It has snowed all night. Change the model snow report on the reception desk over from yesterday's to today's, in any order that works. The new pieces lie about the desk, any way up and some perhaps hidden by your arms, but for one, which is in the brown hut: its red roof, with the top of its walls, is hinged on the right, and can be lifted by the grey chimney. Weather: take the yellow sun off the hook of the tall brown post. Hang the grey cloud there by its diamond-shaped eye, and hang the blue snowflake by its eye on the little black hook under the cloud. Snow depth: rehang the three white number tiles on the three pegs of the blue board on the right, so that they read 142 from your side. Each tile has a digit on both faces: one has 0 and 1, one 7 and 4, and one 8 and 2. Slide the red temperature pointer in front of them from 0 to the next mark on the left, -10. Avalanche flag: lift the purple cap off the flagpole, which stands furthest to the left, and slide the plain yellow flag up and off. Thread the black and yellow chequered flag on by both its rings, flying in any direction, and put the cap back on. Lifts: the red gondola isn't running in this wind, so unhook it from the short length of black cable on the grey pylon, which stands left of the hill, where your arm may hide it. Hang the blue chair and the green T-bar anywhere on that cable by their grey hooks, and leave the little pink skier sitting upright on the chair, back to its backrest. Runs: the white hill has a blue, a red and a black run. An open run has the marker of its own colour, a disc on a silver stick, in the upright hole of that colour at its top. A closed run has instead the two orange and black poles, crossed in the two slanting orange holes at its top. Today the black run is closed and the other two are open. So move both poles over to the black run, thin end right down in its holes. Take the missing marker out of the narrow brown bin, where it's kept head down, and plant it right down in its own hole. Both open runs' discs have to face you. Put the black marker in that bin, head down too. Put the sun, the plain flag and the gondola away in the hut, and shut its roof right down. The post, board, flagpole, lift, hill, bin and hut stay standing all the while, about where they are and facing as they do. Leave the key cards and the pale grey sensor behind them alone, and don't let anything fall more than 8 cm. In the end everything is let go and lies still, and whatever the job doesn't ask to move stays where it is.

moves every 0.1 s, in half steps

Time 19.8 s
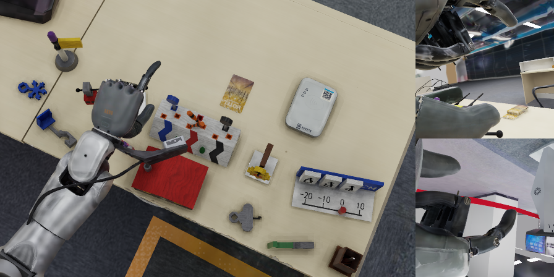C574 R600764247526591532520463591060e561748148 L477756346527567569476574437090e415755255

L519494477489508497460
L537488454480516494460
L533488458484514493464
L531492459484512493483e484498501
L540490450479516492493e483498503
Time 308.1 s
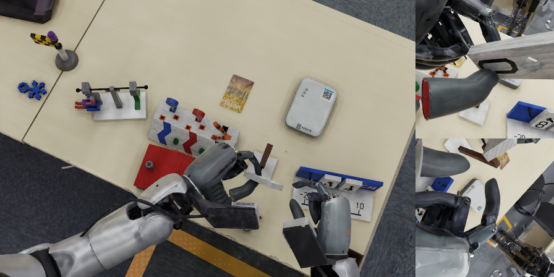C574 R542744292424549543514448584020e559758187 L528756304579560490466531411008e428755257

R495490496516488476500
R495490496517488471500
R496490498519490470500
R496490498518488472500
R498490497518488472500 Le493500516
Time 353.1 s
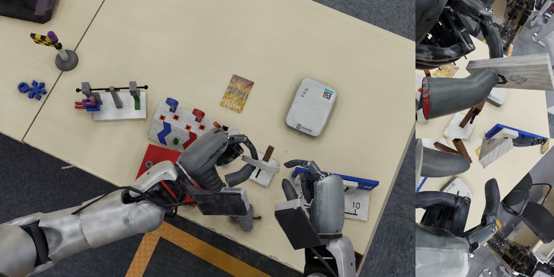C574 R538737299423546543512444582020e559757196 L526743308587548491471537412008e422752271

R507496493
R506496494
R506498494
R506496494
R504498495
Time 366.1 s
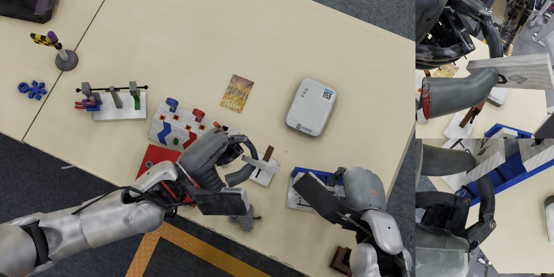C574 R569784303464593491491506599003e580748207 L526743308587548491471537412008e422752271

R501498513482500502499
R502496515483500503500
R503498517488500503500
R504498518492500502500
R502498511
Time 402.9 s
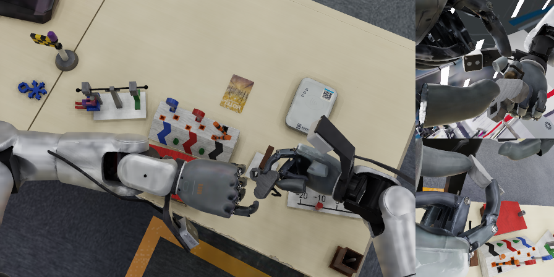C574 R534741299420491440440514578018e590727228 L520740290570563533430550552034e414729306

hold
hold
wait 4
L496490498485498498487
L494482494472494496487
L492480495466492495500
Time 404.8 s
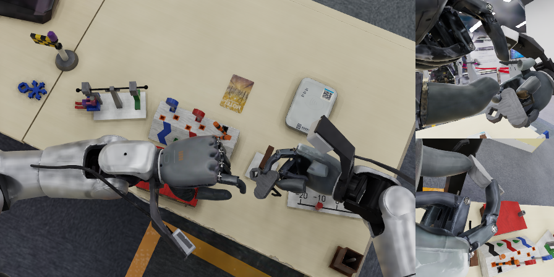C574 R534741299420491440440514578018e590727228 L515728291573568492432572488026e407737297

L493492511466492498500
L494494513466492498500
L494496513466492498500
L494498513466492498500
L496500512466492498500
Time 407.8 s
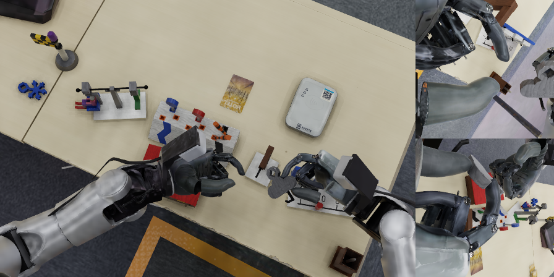C574 R540742296413509452451475584018e592733219 L517748301582479447444450433026e414753267

R467508492517506504500 L509514495476498499500
R467504492512504504500 L506510494480500498500
R472504493509502504500 L505508497485500498500e498498508
R482502494507502503500 L503506498492500498500e493496516
R492500498 L506508494488502500500
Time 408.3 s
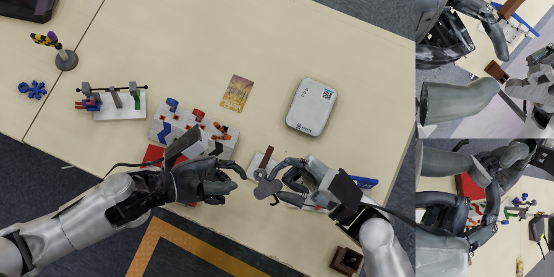C574 R535742295411511456455466583018e589737217 L518750300582470451444442441026e415753266

L507510493480500498500
L507508493479500496500
L505506497487500498500
L505506497487500498500e498498508
L506508494482500497500e500498507
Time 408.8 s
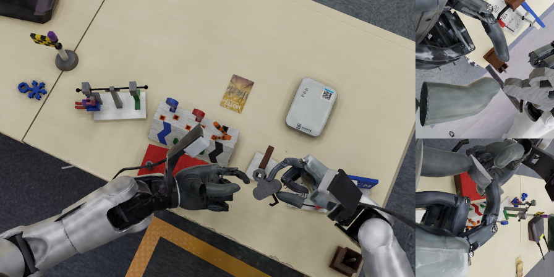C574 R534742295411511456455466583018e589737217 L520752299581460456442435451026e416754265

L507510493481500500500
L507508496483500499500
L504504495492500498500
hold
Le498498508
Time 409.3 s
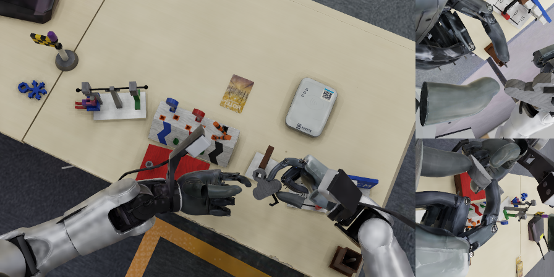C574 R534742295411511456455466583018e589737217 L520753298580456460441431457026e416754264

Le498498508
hold
hold
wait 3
L510496496
L519490493497500499500
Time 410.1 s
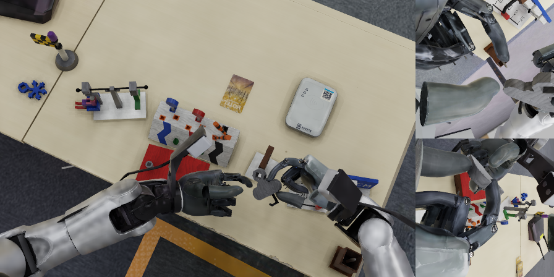C574 R534742295411511456455466583018e589737217 L521752298581456460442431457026e417754265

L524486490
L521488489
L515490491
L512492493e505498511
L512492493e504498514
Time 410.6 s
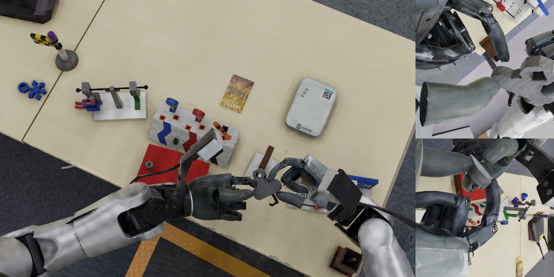C574 R534742295411511456455466583018e589737217 L526750296581456461441431458025e420754265

L511492495
L511490495
L509492495
L505496497501500497490
L506498499501500497490
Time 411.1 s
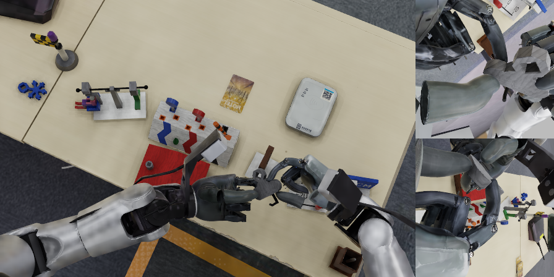C574 R534742295411511456455466583018e589737217 L528749295580455461441431458018e421754266

L506500499500500500492
L504498500
L502498499500500500489
L502498499500500500491
L502500499500500500495
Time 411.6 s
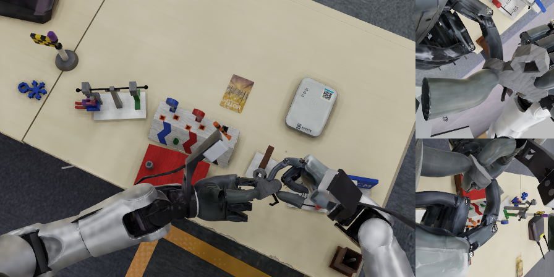C574 R535742295411511456455466583018e589737217 L528749295580455461441431458008e422754266

L502500499500500500495
L502500499500500500495
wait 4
R498500501500498500514
R498500501502498499511
R501500494502500499515
R506502491499502498511
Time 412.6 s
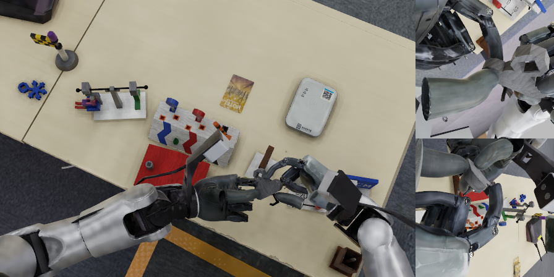C574 R534742294411511455454465582030e589737217 L528749295581455461441431457008e422754266

R519492500499502498507
R531480512
R537474517
R538474519
R525484513
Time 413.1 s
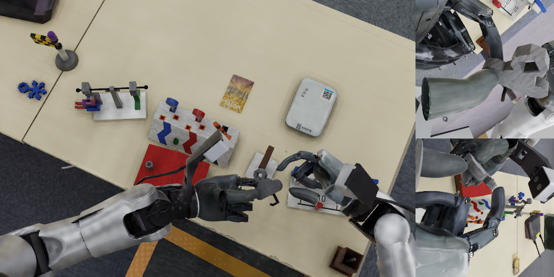C574 R540737296411510455454465582033e592734218 L528749295580455461441431458008e422754266

R511496507
R504502502
R504502502
R504502502
R504502502
R504502502
R504502502
R504502502
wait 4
L486504473507500503495
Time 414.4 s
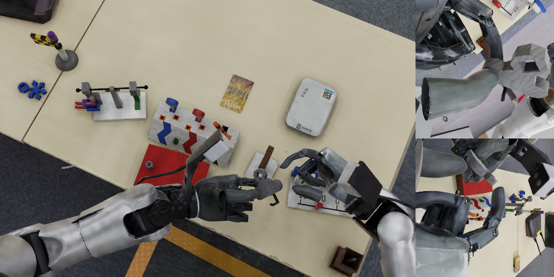C574 R541737297411511456455465582033e592734218 L528749294581456460441432457008e422754266

L474508446513500506495
L478510457508502505495
L490514487514502508495
L494518506526500512495
L496522512531500516495
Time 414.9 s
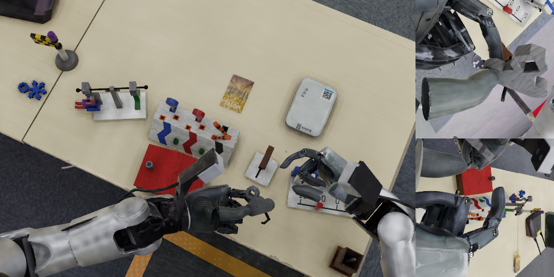C574 R541737297411511456455465582033e592734218 L524752288583470453446435446008e417753266

L498524515531500516495
L499522517530500514495
L500522519530500514495
L498522520531500516495
L498522520531500516495
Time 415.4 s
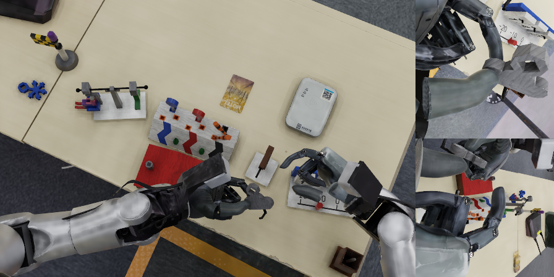C574 R541737297411511456455465582033e592734218 L524758292585495448454446430008e416752272

L500522519530500514495e502496511
L500522519530500514495e504498507
L500520519530500514495
L500520519530502514495
L498522520531500516495
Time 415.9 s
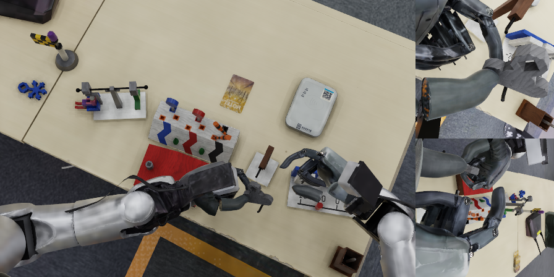C574 R541737297411511456455465582033e592734218 L524763297584521449459462417008e417750276

L498522520531500516495
L499522517530500514495
L500522519530500514495e507500500
L500522519531500516495e507502496
L500522519528500515495
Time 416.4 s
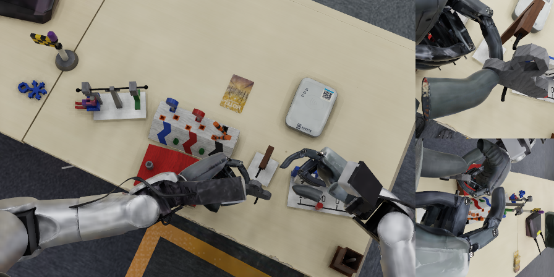C574 R541737297411511456455465582033e592734218 L524768301578546458462482409008e418750279

L499520517526500512495
L499516514522500510495
L498514513520500509495
L500508507510500505495e504506488
L498508508510500505495e504508483
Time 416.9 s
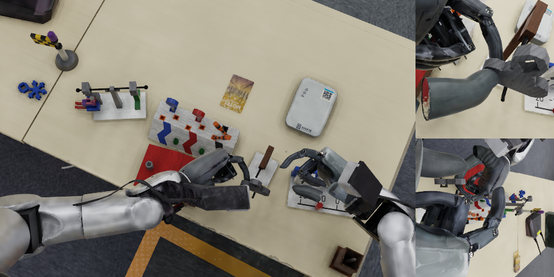C574 R541737297411511456455466582033e592734218 L524771303574558467462495408008e419749280

L499510510511498507495
L499512510514498508495
L501510509516500507495
L501506506508500505495
L500502504e502504492
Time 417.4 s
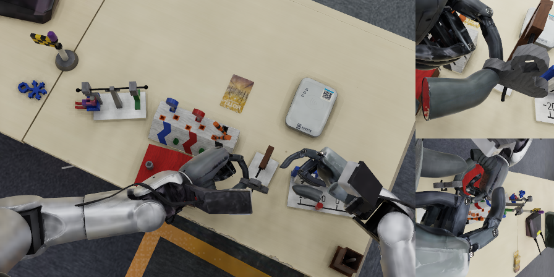C574 R541737297411511456455466582033e592734218 L523773305571565473463502407008e420749279

Le503504489
hold
hold
hold
L498500501502506499495
L497500502502512499495
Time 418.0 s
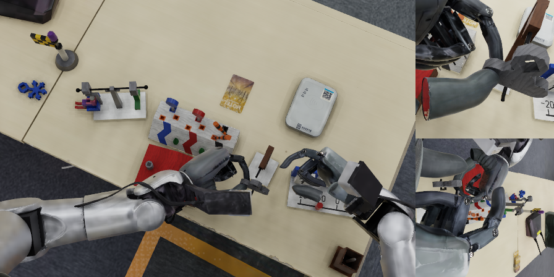C574 R541737297411511456455466582033e592734218 L524773305570565471460502409008e420750278

L494500506502512499495
L494500506502512499496
L496500505500508500496
L497500507
L498500504
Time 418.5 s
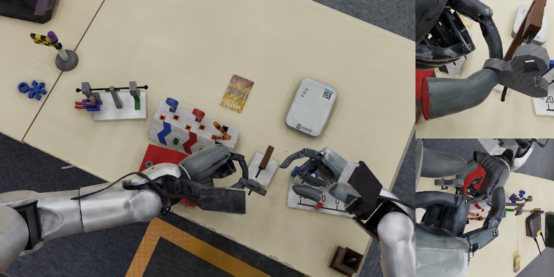C574 R541737297411511456455466582033e592734218 L523773305568564466453503412008e418749281

L498500504
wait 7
L504500507
L506502513
L508500514
L509500511
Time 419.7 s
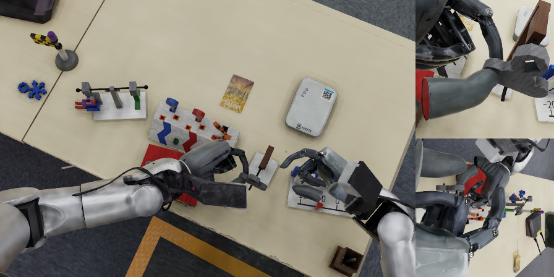C574 R541737297411511456455466582033e592734218 L523774308568565466453503412008e419748282

L509500511
L506502510
L506500506
L506500506
L507502507
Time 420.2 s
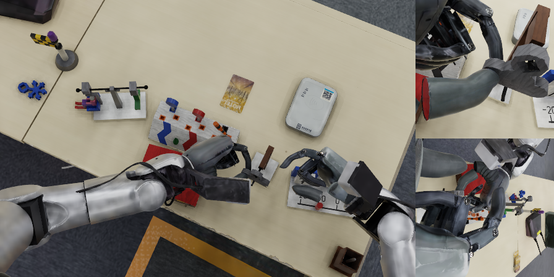C574 R541737297411511456455466582033e592734218 L525774310568565466453503412008e421748283

L506502506
L505504504
L505508504
L504506502
hold
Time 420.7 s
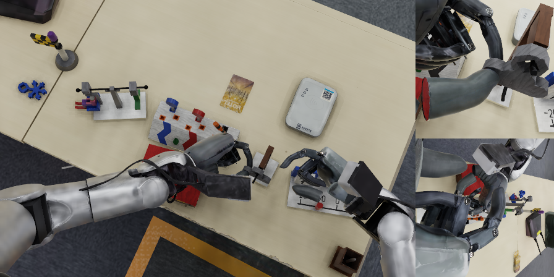C574 R541737297411511456455466582033e592734218 L525775312568565466453503412008e422747283

hold
hold
L502500499498500501514
L500500500498500501508
hold
hold
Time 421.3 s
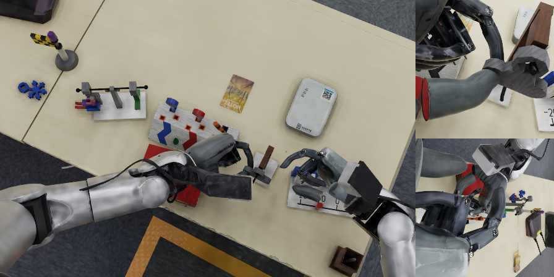C574 R541737297411511456455466582033e592734218 L525776311568565466453502412010e422747284

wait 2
L499498498500500500507
L496498498500500500507
L486488504500500500505
L476480510
L471476513
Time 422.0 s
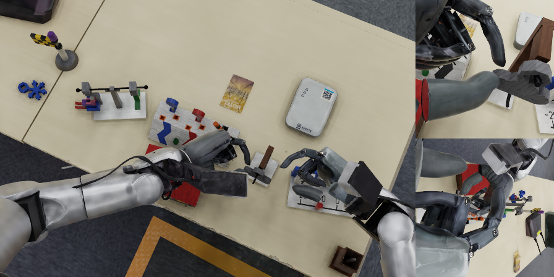C574 R541737297411511456455466582033e592734218 L523772313568564465453502412014e419747285

L471478513
L484488508
L494498501
hold
hold
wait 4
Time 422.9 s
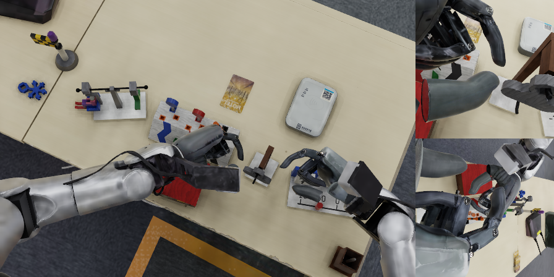C574 R541737297411511456455466582033e592734218 L520770314568564466453502412014e415746286

L476488510502496503522
L450474522502494508522
L441468527502492508512
L441472527502492508500
L439476526502492508500
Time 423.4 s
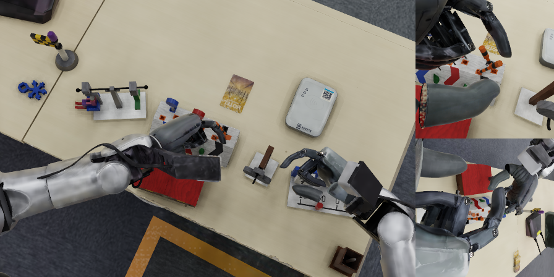C574 R541737297411511456455466582033e592734218 L507764319566569471459501409032e405742288

L440478528502492508500
L439484526501492509500
L435488528501492509500
L437490527504492510500
L437494527504492510500
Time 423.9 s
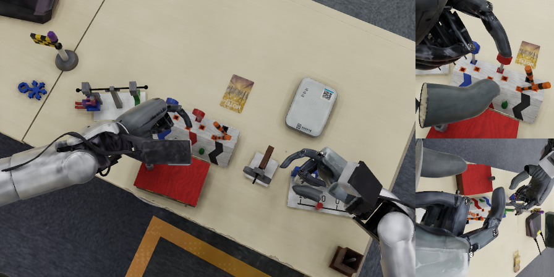C574 R541737297411511456455466582033e592734218 L491760326561575476465499406032e392736289

L434496527501492509500
L435498528501490509500
L435498528504490510500
L433498529504492510500
L435498528501492509500
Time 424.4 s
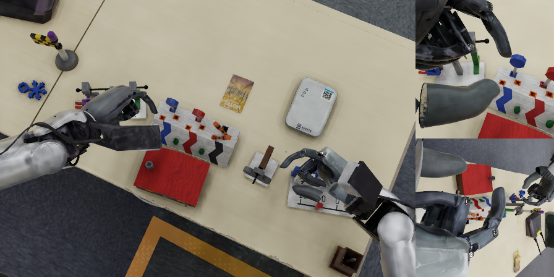C574 R541737297411511456455466582033e592734218 L474760333556581482473498404033e380727289

L437500527501492509500
L435500528504492510500
L435500528504492510500
L435498528501490509500
L433500529501490509500
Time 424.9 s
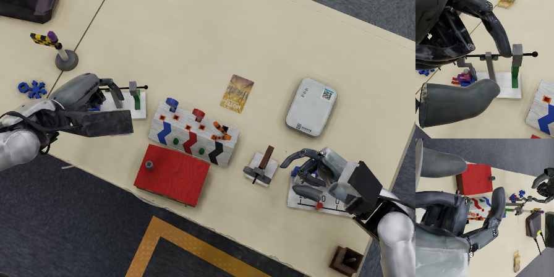C574 R541737297411511456455466582033e592734218 L458760340551585487480497402033e372718288

L435500528504492510500
L433502529504492510500
L433500529502490511500
L433500529502490511500
L433500529504492510500
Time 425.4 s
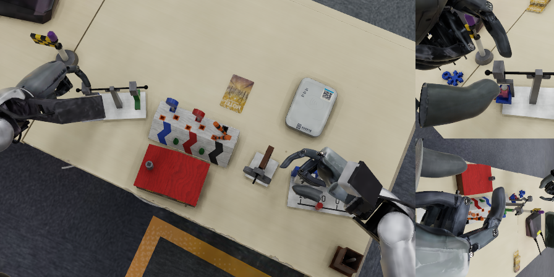C574 R541737297411511456455466582033e592734218 L441760347544589492487497401033e366708287

L432504530502492511500
L433504529502490511500
L435510528502490508500
L435518528502492508500
L437520527502492511500
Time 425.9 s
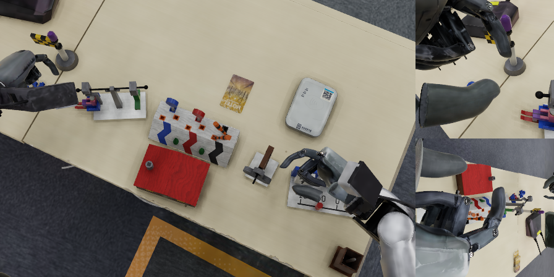C574 R541737297411511456455466582034e592734218 L425762354537593497495499400033e363701287

L440528525501492509500
L444538523501492509500
L445544522501492509500
L452548518500494507500
L457554517501494506500
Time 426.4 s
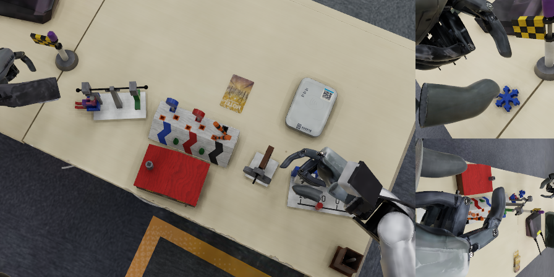C574 R541737297411511456455466582034e592734218 L411772360530595500501499400033e364705286

L461554517500494504500
L463556516500496504500
L462554519502496503500
L466552517499496503500
L479532511
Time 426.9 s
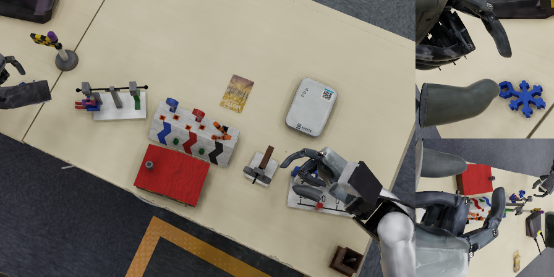C574 R541737297411511456455466582034e592734218 L402785363527596501505500400033e368715286

L482524509501498502500
L480526510
L482526509
L486520508
L490516506
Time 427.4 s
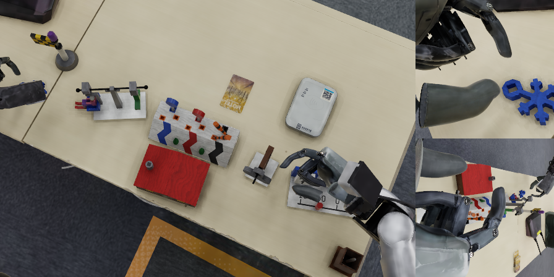C574 R541737297411511456455466582034e592734218 L397791365526597502505500400033e372719287

L491514505
L493512504
L493510504
L493510504501498502500
L493510504
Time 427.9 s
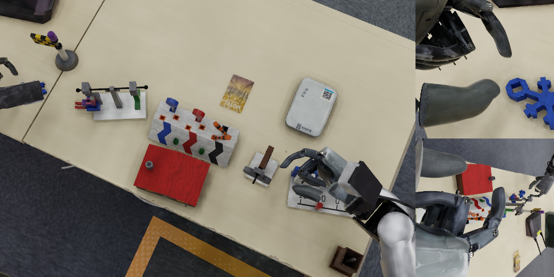C574 R541737297411511456455466582034e592734218 L395794366526597502506500400033e374721287

L497508502
L498504501
hold
hold
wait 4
L507510500
